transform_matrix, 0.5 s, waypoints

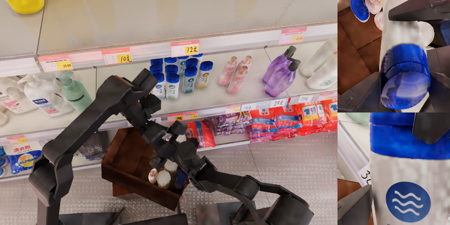R 315 -32 105, 74 62 -25, 64 -55 54, 51. L 312 -4 154, -6 -23 -97, -78 -60 19, 30. Camera 56 -58 781, 45 -3 -89, -6 -100 1
right matrix: -0.198 0.638 0.744 0.315 0.563 -0.547 0.619 -0.032 0.802 0.542 -0.251 0.105; gripper: 0.051
left matrix: 0.623 -0.780 -0.059 0.312 -0.769 -0.597 -0.228 -0.004 0.142 0.187 -0.972 0.154; gripper: 0.030

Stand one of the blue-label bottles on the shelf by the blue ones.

right matrix: -0.197 0.638 0.744 0.315 0.557 -0.552 0.621 -0.032 0.807 0.537 -0.247 0.106; gripper: 0.040
left matrix: 0.622 -0.780 -0.062 0.311 -0.770 -0.597 -0.225 -0.004 0.138 0.188 -0.972 0.154; gripper: 0.049
